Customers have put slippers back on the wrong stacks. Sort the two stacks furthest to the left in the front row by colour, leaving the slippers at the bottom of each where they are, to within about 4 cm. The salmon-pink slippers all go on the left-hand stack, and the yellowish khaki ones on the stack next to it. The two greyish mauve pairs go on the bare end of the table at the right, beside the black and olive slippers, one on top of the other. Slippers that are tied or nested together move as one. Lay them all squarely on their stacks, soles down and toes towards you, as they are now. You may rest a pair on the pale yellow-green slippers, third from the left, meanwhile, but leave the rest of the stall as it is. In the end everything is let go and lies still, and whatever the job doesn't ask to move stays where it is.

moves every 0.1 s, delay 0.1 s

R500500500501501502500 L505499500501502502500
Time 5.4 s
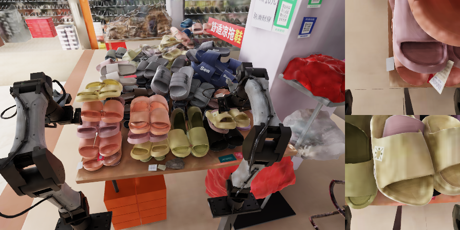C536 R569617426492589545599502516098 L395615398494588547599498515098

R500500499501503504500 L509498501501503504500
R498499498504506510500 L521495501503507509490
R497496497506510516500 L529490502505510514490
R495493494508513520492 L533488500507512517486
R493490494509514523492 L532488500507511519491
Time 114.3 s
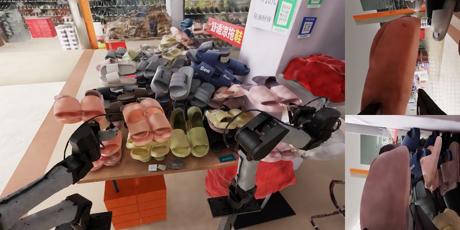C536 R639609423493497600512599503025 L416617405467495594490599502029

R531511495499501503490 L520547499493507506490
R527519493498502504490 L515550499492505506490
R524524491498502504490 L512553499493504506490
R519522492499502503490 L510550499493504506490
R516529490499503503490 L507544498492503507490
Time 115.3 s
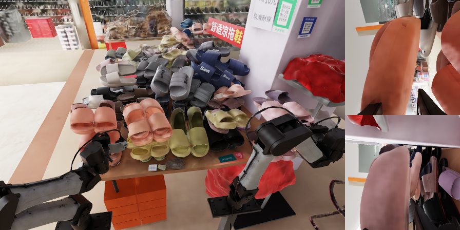C536 R652629415500499600512599501025 L423633406474496596490599502029

R504554492498503508490 L502524496494502506490
R503555494498502508490 L502523496494502506490
R501553495498502507490 L502523496494502506490
R500550497498501507490 L502519497495502505490
R499544498498501506490 L502510498497501503490
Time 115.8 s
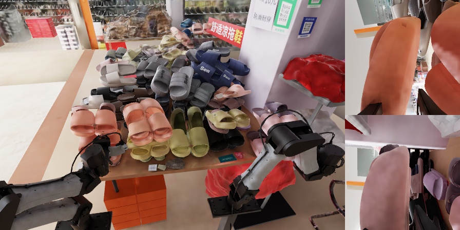C536 R653647412503499600509600500025 L423638405475498597486599498029

R499538499499500506490 L501505499
R499533499499500505490 L501502500
R498530499498500507490 L500502500
R498526499498501508490
R497523499499501506490
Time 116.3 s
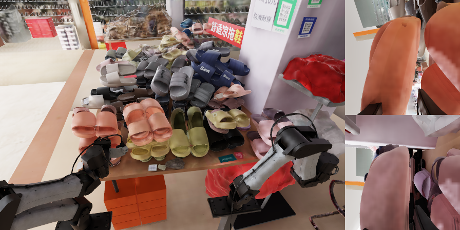C536 R653655412503500600509600500025 L423638405475499597485599497029

R498523499499501506490
R498524499499501508490
R498523499498501508490
R498521499498501508490
R498518499499501508490
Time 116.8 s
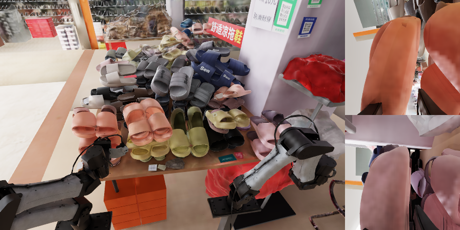C536 R653659412503499600510599500025 L423639405475499597485599497029

R498516499499501507490
R498516499499501508490
R498514499498501508490
R498514499498501508490
R498513499499501507490
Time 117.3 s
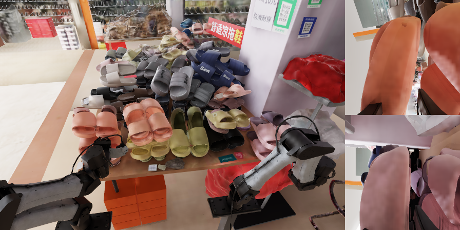C536 R653661412503500600507600500025 L423639405476499597485599497029

R499508500499501503490
R500507500499501504490
R500504500
hold
hold
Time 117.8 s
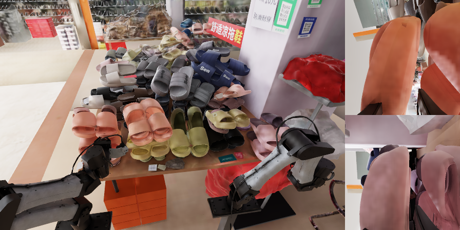C536 R653663412504501600504600499025 L423639405476499597485599497029

hold
hold
hold
hold
R500502500 L500504500
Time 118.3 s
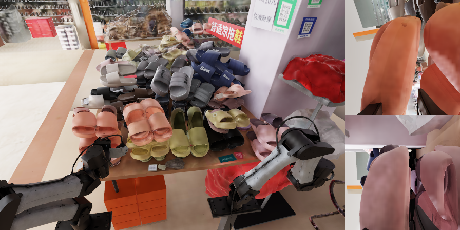C536 R653663412504501600504600499025 L423639405476499597485599497029

R500505499 L500507500
R499507499 L500508500
R500510499 L500507501
R500509499 L500504501
R500510498 L500504501
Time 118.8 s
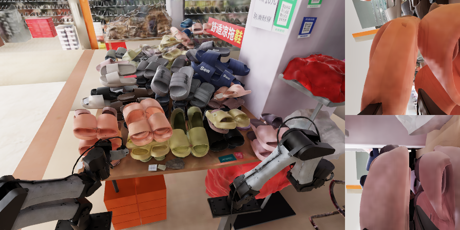C536 R653664412504501600504600499025 L423642405476500597484599496029

R500511498 L500504500
R500510498 L500503500
R500509498 L499502500
R500508498500500500516 L499501499500500500518
R500508498500500500516 L500501499500500500518
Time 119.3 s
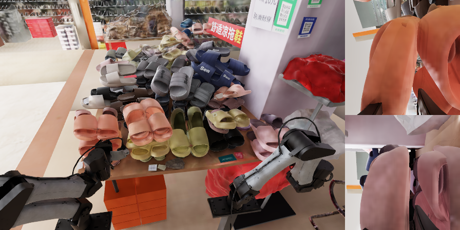C536 R653665412504501600505600499027 L423643405476499597484599497031

R501508498500500501513 L499501499500500500516
R501505499 L499505500
L499505500
L499505500
L499505500
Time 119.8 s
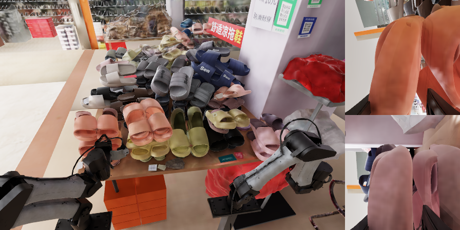C536 R653667412503501600504600499040 L423642405476498597485599499046

L499505500
L499504500
L499503500
L500503500
L501502500
L500502499
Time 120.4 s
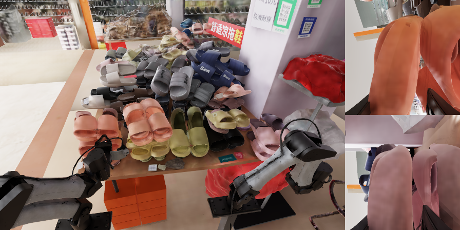C536 R653667411503501600503600499040 L423643405476499597485599498046

L500500499
R502499497 L501501497
R503499494 L501501495499500499500
R506499486500502499500 L503501488498500499500
R507499481500503499500 L504501482498501498500
R508500477500504500500 L503496478500500495500
R508499476500504500500 L501493475500498493500
R508498470500504500511 L502489472499498492500
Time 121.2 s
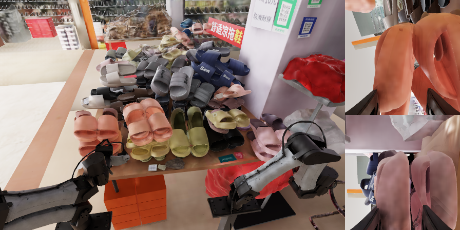C536 R657667403511500599504600499040 L427645398482505598481598492046

R506498465500504500511 L501483470500498490500
R501498476500501500506 L498473480504495487500
R498478485500500500528 L496452490504491482500
R497458492500500500527 L497440495500489482500
R497441493500500497533 L502426499499489478492
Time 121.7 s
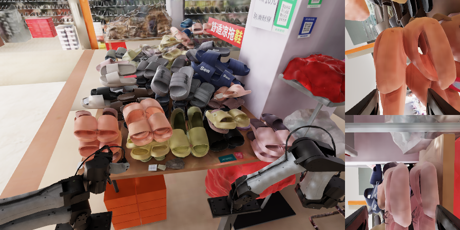C536 R660664392518501598499600499077 L429641390482516597477595481046

R497437493500501495521 L505421503501488473492
R495460497500500497510 L510429508502488472492
R495479501 L514438511503489473500
R495492503 L512455510504491477500
R495494503 L517463514503492480500
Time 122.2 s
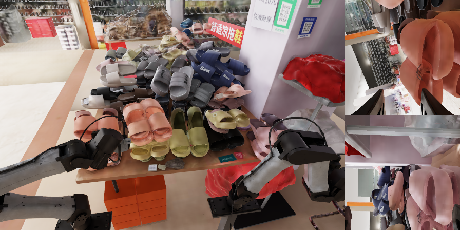C536 R661650389520500598504600499098 L434618392475526593495596472036

R495494503 L521467519502492483500
R495494503 L519472518502493485500
R495494503 L522480520502494487500
R496496502 L524484522502494488500
R497499501 L526483524503494489500
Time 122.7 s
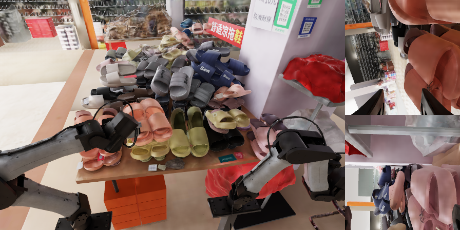C536 R660648389520500598505600499098 L444613400472532590506595469036

R498501501 L527486526502494490500
L525486525503494490500
L523487523503494491500
L519488519503495492500
L515487516503495492500
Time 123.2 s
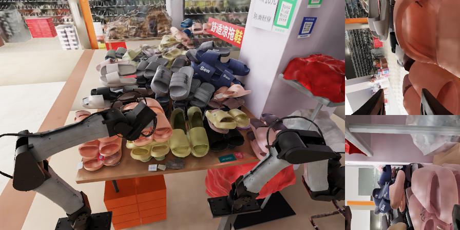C536 R660648389519500598505600499098 L455613409469535588512594467036

L511486514504496492500
L509487512504496493500
L507488511504496494500
L507488510504496494500
L505488509503496494500
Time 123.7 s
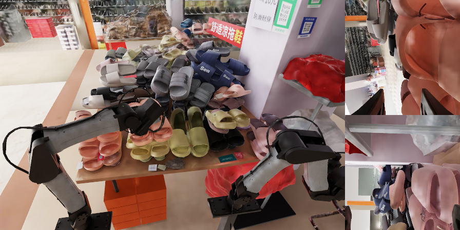C536 R660648389519500598505600499098 L460612412468536588515593467036

L505488509503497494500
L506488510504497494500
L504489508504497495500
L502489506504497495500
L500488505504497495500
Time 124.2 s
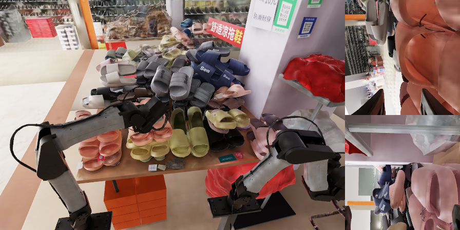C536 R660648389519500598504600499098 L462612414468537587516593466036

L499487504504497495500
L499488504504497496500
L499489504504497496500
L499491503503498497500
L499493502502498498500
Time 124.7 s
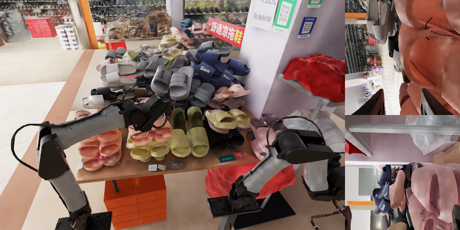C536 R660648389519500598504600499098 L462610415468537587520593468036

L499496501
L499498501
hold
hold
hold
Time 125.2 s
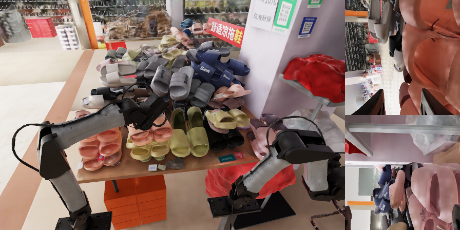C536 R660648389519500598504600499098 L462609415467536587521593470036

hold
hold
L497505507
L494509513
L490517520498502501500
L488527521495504504500
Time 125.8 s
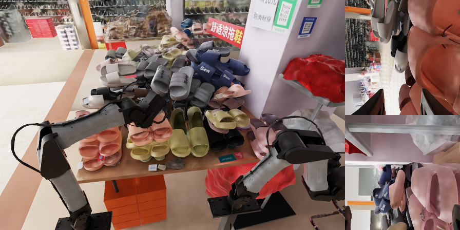C536 R660648389519500598504600499098 L461609420466533588527593475036

L488527520494505505500
L490523516494506505500
L494516508494506504500
L496514507495506503500
L497512508496506502500
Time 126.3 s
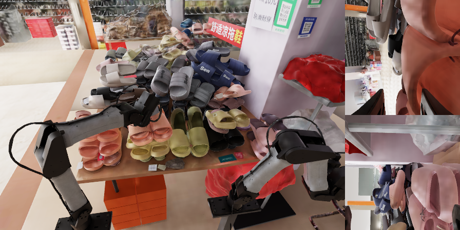C536 R660648389519500598504600499098 L456616429465534587525593473036

L498512506496505502500
L498513506496505502495
L499513506496504502495
L498513506497504502500
L498512507497503502500
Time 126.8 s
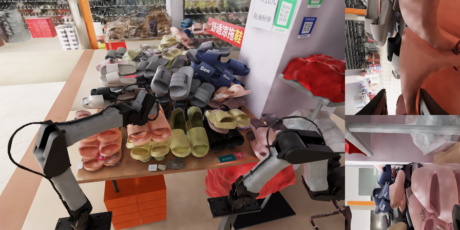C536 R660648389519500598504600499098 L455617432467535588524593472032

L498513507497503502500
L498512506497503502500
L498512505497502502500
L499513505497502502500
L499512503498502502468
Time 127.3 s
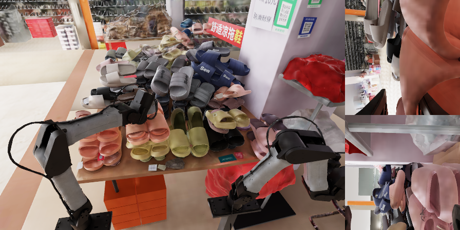C536 R660648389519500598504600499098 L454618435467536588524593471032

L501511502497503502468
L499506500499502501488
L503504498499503500491
L503504498499503500491
L503504498499503500492
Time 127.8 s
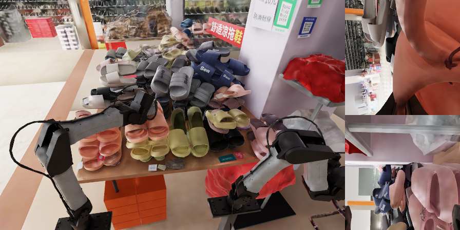C536 R660648389519500598504600499098 L453620436466536587523593470009

L503504498
L503504498
L503503498
L503503498
L502502499
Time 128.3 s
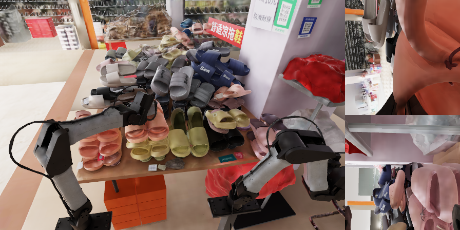C536 R660648389519500598504600499098 L453620435467536587523593471009

L502502499
L502502499
L502502499
L501502499
hold
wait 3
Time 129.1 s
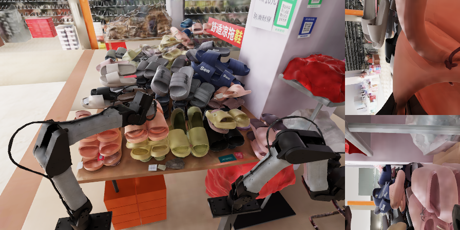C536 R660648389519500598504600499098 L453620435467536587523593470009

L500501500499500501514
L500501500499500501514
L500500500500500500511
L498496501502498499500
L497496501503497499500
L497496501503497499500
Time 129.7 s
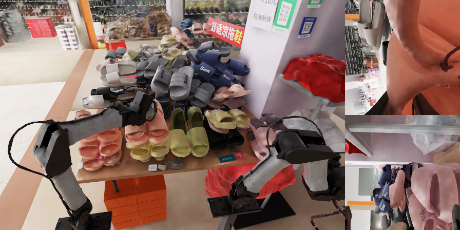C536 R660648389519500598504600499098 L454622435470539587521592467021

L497497503502499500500
L496499505501501500500
L496501506500503501500
L497501506499505501500
L496500506498505501500
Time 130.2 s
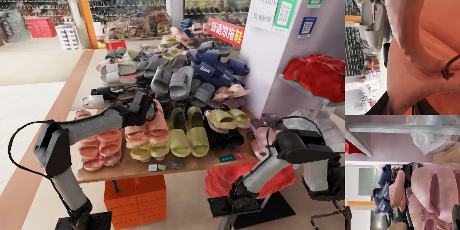C536 R660648389519500598504600499098 L455622436472537588521592468021

L497501506498504500500
L497500504
L497500503
L497500503500500500478
L496499502500500500478
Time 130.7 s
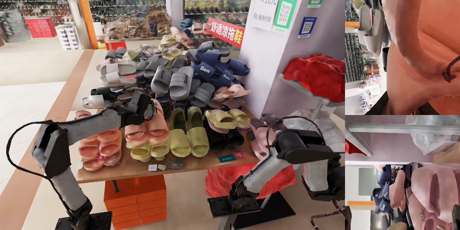C536 R660648389519500598504600499098 L453622437473539588517592465017

L499498502501500497483
L500499502501501497485
L501499501501500497486
L501499501501500498487
L501499501501500498487
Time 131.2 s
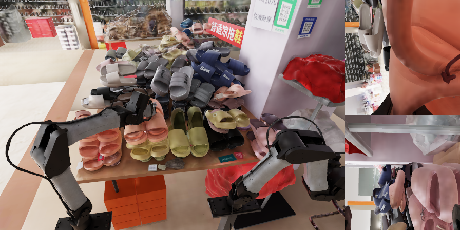C536 R660648389519500598504600499098 L453622438474539589517592465013

L501499500
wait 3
L501497500
L501494500
L502488500
L502481500
L503470501
L504461502
L504449504504500501490
L501439504506499501490
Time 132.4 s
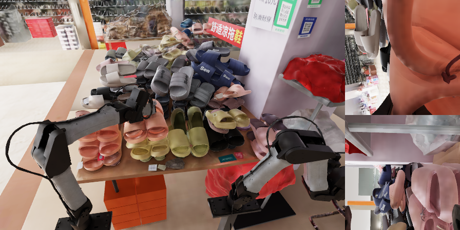C536 R660648389519500598504600499098 L454619437476544587517590459013

L496432504507498503490
L492429504508498504490
L485434504507498506490
L477440503506497507490
L466449503505497508490
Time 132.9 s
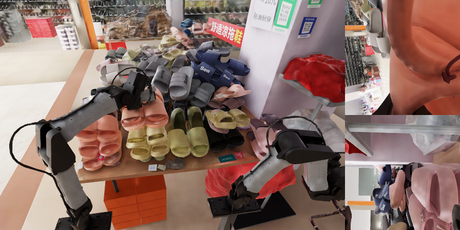C536 R660648389519500598504600499098 L452600438476541588516591462013

L460456503505497508490
L454465501504498508490
L451466497504499507490
L456466492505500506490
L456470489505501506490
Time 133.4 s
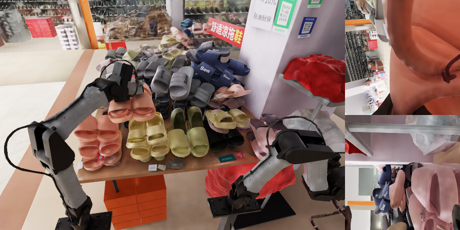C536 R660648389519500598504600499098 L436594442470540587513592462013

L457475491504502506490
L461480493502502506490
L460481494501502507490
L461481495502503506490
L464480494503503506490
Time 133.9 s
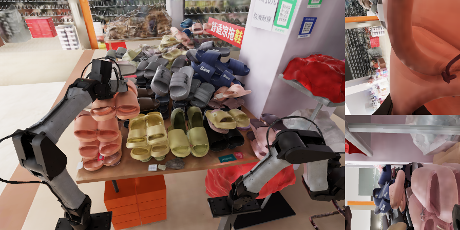C536 R660648389519500598504600499098 L419593442469540587511592462013

L463479493503502506490
L462478493503503507490
L465478493503503506490
L468485493503503507490
L474489493504504506490
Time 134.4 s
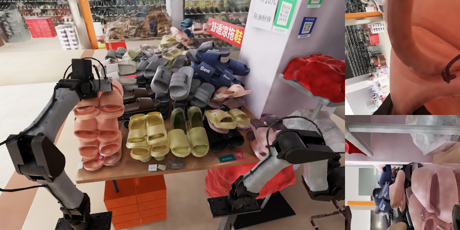C536 R660648389519500598504600499098 L402593442467539586509592462013

L482491493503504506490
L489494493502504506490
L495494494503503505490
L496493493504502505490
L495491492504501505490
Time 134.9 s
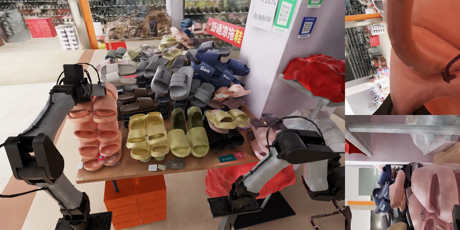C536 R660648389519500598504600499098 L397599443469540586507591460012

L494489492504501505490
L495485492505501505490
L496484492505501505490
L497485492504501505490
L497486493504500505490
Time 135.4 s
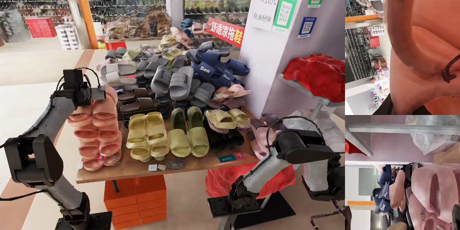C536 R660648389519500598504600499098 L396603442470540586507591460012

L496484494504500505490
L496482494504500505490
L497480493505500505490
L497479493505500505490
L497479493504500505490
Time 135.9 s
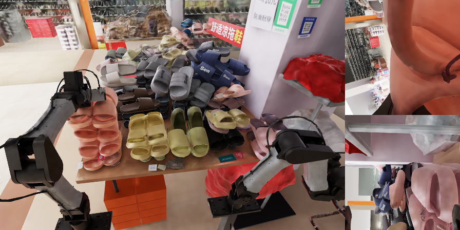C536 R660648389519500598504600499098 L396604442470540586507591460012

L497478493504500505490
L498479494504500504490
L498483496504499503490
L498487499503499502490
L499491501
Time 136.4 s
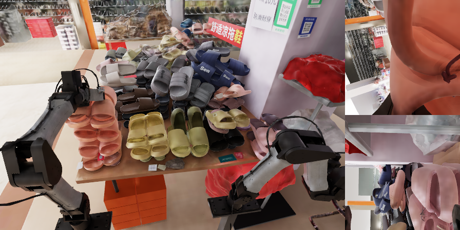C536 R660648389519500598504600499098 L396601440469537588503593462012

L499492501
L499493501
L499495501
hold
hold
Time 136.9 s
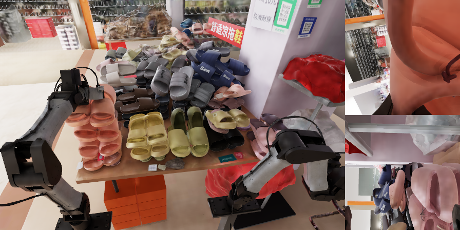C536 R660648389519500598504600499098 L395599440468535588503593464012

hold
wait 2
L500507501
L500511500
L500516499498500500490
L500523498495500500490
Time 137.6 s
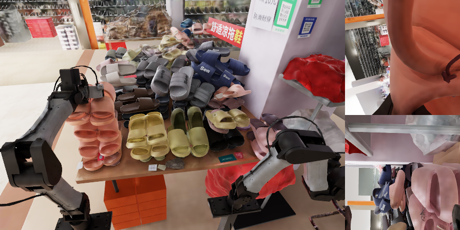C536 R660648389519500598504600499098 L395596441468531589502595468012

L500528497494500500490
L499528496495500500490
L500526496495500500490
L499524495495500501490
L499521494496500501490
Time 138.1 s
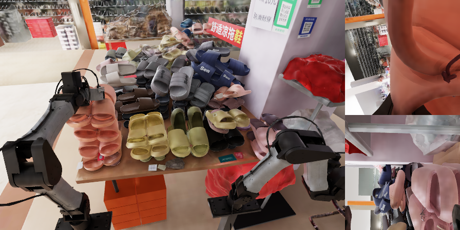C536 R660648389519500598504600499098 L395600442468533589502594466012

L499520494496500501490
L500518494495500500490
L500517495496500500518
L499516495496500500518
L500516495496500500514
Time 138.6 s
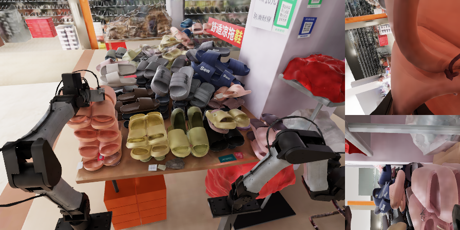C536 R660648389519500598504600499098 L395601441468532589502594467029

L499519495495500500500
L499518497495500500500
L499516499495500501500
L500513500496500501500
L500512500496501500500
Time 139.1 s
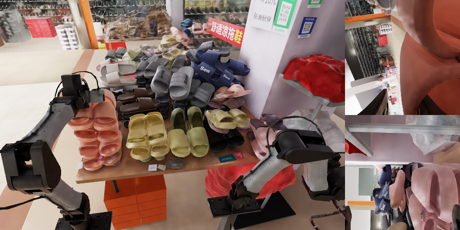C536 R660648389519500598504600499098 L395602440467533589502594466029

L500511501497501500500
L500511502497501500500
L500509502497501500500
L501506502
L500505502
